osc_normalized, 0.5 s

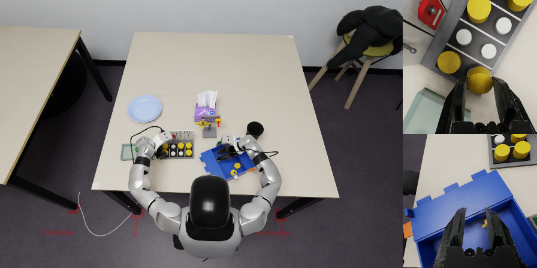R 314 -47 90, -10 74 -66, 99 1 -14, 24. L 347 217 49, 20 -36 -91, -85 -53 2, 29. Camera -117 40 1077, 48 0 -87, 2 -100 1

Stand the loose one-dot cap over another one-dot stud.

[0.053, -0.014, -0.054, -0.185, -0.128, 0.160, 0.29, -0.002, 0.002, 0.005, 0.003, 0.007, 0.008, 1.00]
